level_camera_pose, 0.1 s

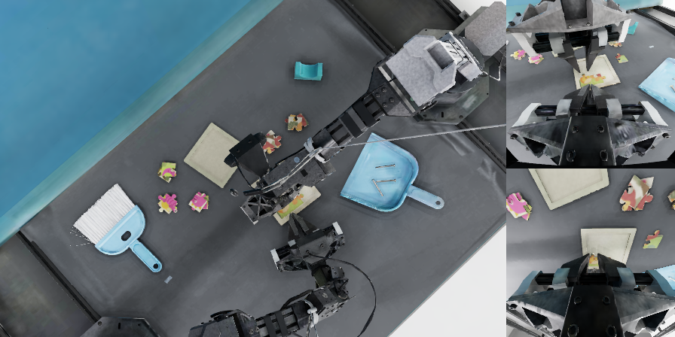R 46 1371 156, -1 100 -1, 78 1 62, 16. L 84 1380 111, -35 47 81, 92 0 40, 0. Camera 1396, 0 99 16, 100 0 0
R511843289499600499578501562016 L521845278465547581592500540000

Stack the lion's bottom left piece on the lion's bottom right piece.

R511841287498600498578503562015 L520846278464548580591500541000
